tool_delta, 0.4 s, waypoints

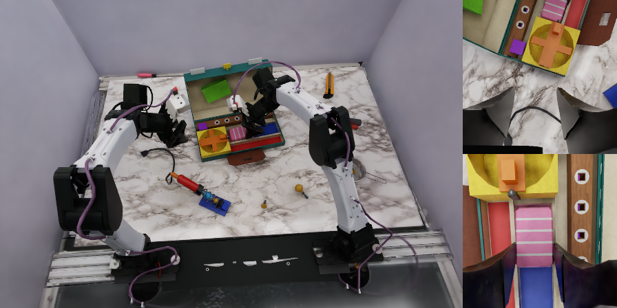R 39 849 568, -67 72 -15, -22 0 98, 52. L -175 750 496, 67 63 40, 51 -1 -86, 60. Camera 890, -1 88 48, 100 2 0

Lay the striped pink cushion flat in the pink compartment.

R499499510500509498459 L500500500500500499499
